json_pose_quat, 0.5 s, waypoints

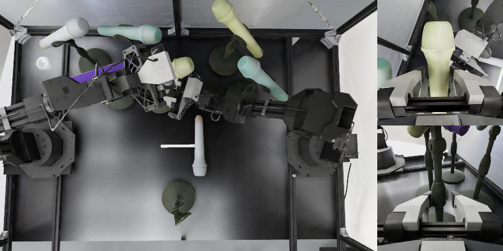R 188 81 121, 27 95 -14, 96 -28 -1, 34. L 196 37 268, 37 -51 -77, -92 -33 -22, 43. Camera 4 -14 927, 8 -1 -100, 0 -100 1
{"right": {"position": [0.188, 0.081, 0.121], "rotation": [0.398, -0.605, -0.452, -0.521], "gripper": 0.034}, "left": {"position": [0.196, 0.037, 0.268], "rotation": [0.096, 0.751, -0.569, 0.322], "gripper": 0.043}}

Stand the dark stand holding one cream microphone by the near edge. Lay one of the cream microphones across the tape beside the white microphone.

{"right": {"position": [0.186, 0.082, 0.121], "rotation": [0.399, -0.605, -0.452, -0.521], "gripper": 0.000}, "left": {"position": [0.196, 0.034, 0.273], "rotation": [0.097, 0.749, -0.568, 0.327], "gripper": 0.000}}
